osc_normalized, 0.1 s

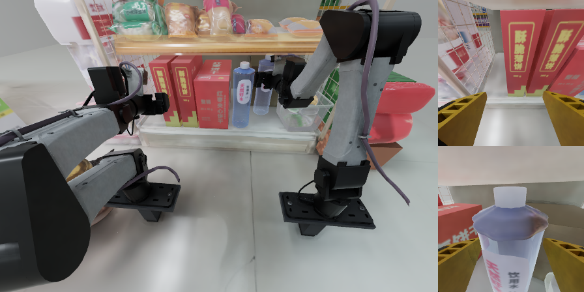R 510 -143 188, 96 28 2, 28 -96 1, 94. L 265 282 178, 96 0 -28, 1 -100 2, 87. Camera -233 -7 422, 74 9 -66, 10 -100 -2

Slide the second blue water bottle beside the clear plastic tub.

[0.000, 0.000, 0.000, -0.001, 0.001, -0.009, -0.99, 0.000, 0.000, 0.000, 0.000, 0.000, 0.000, -0.84]
